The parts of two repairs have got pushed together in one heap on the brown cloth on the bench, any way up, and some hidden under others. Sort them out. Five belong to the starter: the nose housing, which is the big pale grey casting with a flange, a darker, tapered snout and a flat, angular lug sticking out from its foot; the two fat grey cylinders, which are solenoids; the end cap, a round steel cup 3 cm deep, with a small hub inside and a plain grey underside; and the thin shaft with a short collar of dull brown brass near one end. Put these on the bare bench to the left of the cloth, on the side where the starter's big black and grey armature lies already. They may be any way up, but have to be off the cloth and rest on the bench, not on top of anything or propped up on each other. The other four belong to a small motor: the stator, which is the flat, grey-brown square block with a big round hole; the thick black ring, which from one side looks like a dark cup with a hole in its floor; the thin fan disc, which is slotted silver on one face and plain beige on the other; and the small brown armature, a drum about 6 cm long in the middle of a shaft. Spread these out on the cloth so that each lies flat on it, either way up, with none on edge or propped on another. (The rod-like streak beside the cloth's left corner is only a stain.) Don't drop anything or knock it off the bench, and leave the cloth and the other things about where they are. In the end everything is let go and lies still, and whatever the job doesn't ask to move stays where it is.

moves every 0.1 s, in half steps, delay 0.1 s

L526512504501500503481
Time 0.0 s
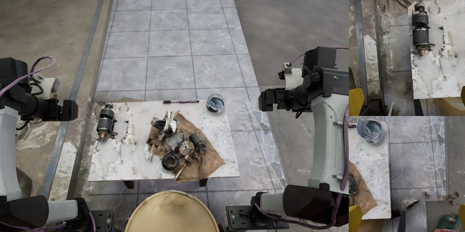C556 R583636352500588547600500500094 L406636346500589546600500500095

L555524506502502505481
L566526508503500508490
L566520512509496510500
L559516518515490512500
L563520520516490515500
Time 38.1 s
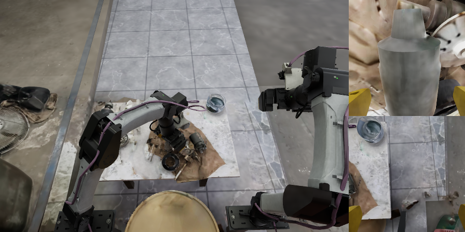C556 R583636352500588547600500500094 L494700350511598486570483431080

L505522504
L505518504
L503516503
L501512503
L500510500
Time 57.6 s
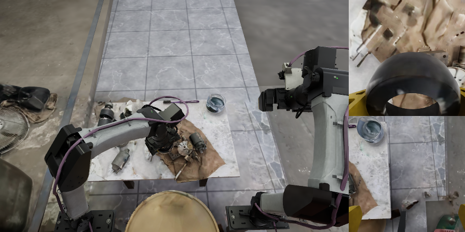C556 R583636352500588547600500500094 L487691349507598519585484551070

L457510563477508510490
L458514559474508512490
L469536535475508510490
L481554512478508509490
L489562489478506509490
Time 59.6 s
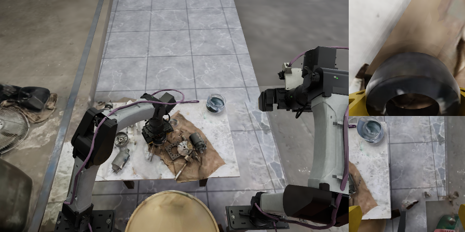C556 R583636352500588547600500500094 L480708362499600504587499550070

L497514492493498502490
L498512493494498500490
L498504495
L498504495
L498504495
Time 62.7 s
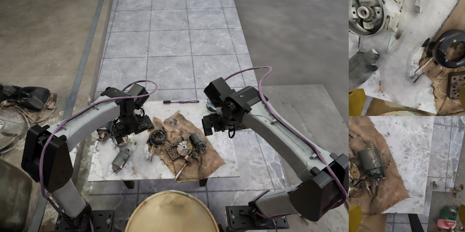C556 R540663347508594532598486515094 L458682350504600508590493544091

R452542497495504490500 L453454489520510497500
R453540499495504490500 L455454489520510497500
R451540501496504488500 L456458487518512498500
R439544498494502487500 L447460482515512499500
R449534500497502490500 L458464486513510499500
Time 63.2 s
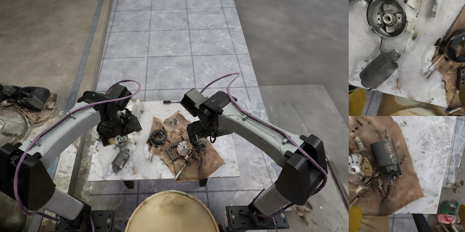C556 R527674345513596525596481520094 L448675346506599515591488540091

R450530502499504491500 L466466487513510499500
R446530501499504491500 L471472485511510500500
R438536500497502490500 L471474485509508499500
R450536496497500490500 L475474486510508497500
R462532498497502492500 L486482492510506497500
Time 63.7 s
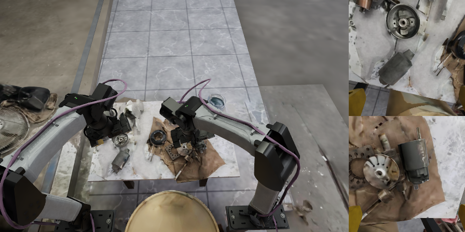C556 R514682344516596522595479523094 L441670343506598518592487538091

R468522499498504493500 L495488496507506498500
R470518501500502496500 L500492500507506498500
R474518496498502493500 L502492501507504498500
R482516495498502493500 L503492503508504497500
R484512496498502493500 L503492503508504497500
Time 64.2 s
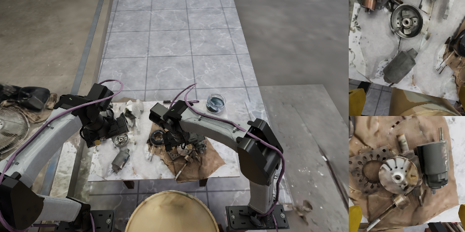C556 R508686344517596521595478523094 L440670342506598518592487536091

R489512496498502493500 L503490503508504497500
R491512496498502493500 L503490508507502498500
R491514495497502492500 L503494508
R493512495497502492500 L502498507
R496508494498502493500 L502498505
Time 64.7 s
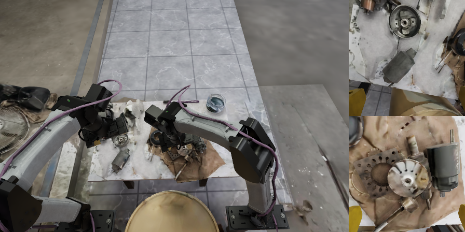C556 R505688344518596521595478523094 L440669342508598521593485535091

R503506493498502495500
R505504493498502495500
R507504494498502493500
R507504494498502495500
R507504494498502495500
R507504494498500495500
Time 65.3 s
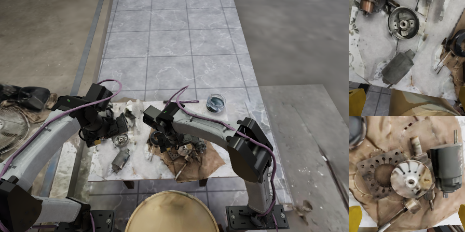C556 R504688344518596521595478523094 L441669343508597521593485535091

R506504496498500495500
R505502498
R503500499
hold
hold
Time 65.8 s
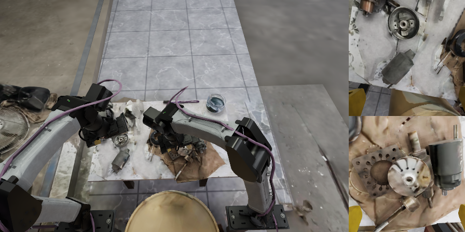C556 R505689343520596519594476523094 L441669343508597521593485535091

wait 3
R504524506501500496500
R507544509
R511558511
R514562509502500494500
R510552512
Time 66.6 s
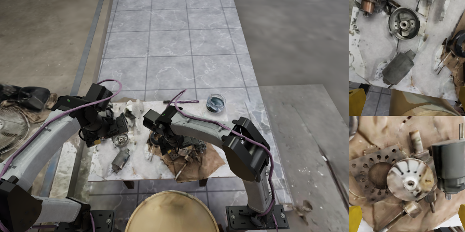C556 R506694343522596519594474523094 L440669343508597521593485535091

R507542515
R508536514
R510532512
R513532511
R513530511
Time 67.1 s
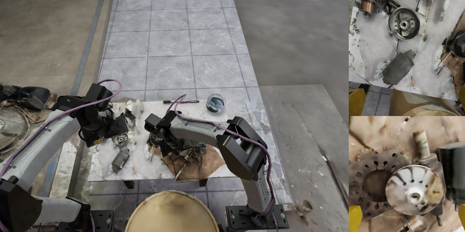C556 R506699345521595521594474522094 L440669343508597521593485535091

R514530509
R514528508
R512522507
R513518505
R511514504
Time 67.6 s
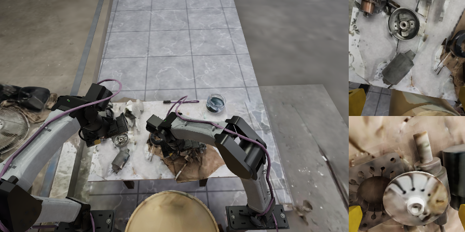C556 R506702345521595521594474522094 L440669343508597522593485535091

R511512504
R514512503
R514512503
R512510502
R506506502
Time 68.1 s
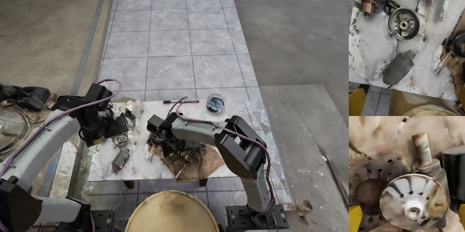C556 R507703346522595521594474523094 L440669343508597522593485535091

R502504501
R502504501
R503504499
R503504499
R503504499
R503504499498502499460
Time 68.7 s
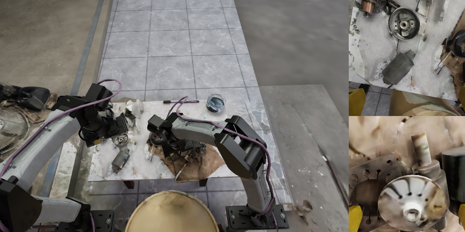C556 R507703346522595521594474523094 L440669343508597522593485535091

R503504499498502499460
R501500498498502499460
R498496499499500502460
R498496499499500502460
R498498499500500500460
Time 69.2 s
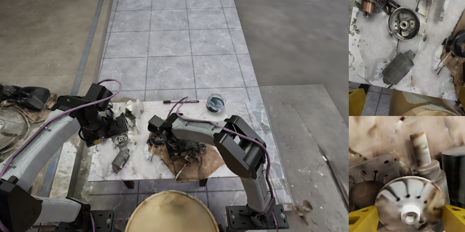C556 R508704346523595521593473523060 L440669343508597522593485535091

R498482499
R498466499
R498438499
R497414501
R495402502
R498398499
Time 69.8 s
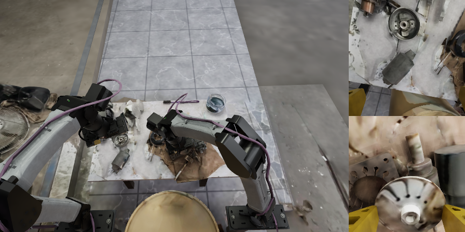C556 R507698346524595519593472524060 L440669343508597522593485535091

R503418497
R507438494
R507454494
R501462498504500506490
R498462499503500508490
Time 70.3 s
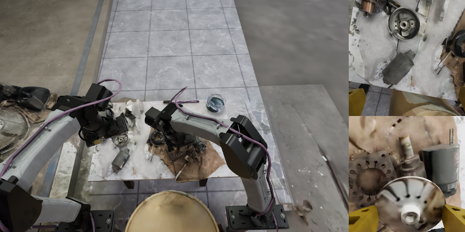C556 R508692346526595518592470524060 L440669343508597522593485535091

R496462500505500508490
R495466502505500508490
R493474502504500506490
R495490502
hold
